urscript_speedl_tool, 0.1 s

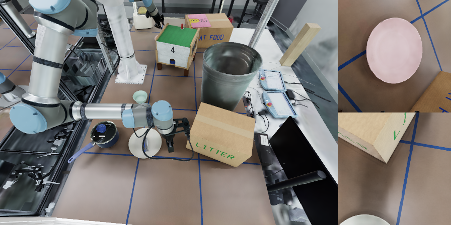R 4 754 329, 7 100 1, 13 1 -99, 88. L -69 752 1584, 38 86 35, 48 -50 72, 40. Camera 991, 0 82 57, 100 0 0

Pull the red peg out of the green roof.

speedl(in_tool([0.000, 0.000, 0.000, 0.00, 0.00, 0.00]), a=5) # right
rq_move(0) # right
speedl(in_tool([-0.225, 0.069, -0.128, 0.30, -0.23, -0.32]), a=5) # left
rq_move(139) # left
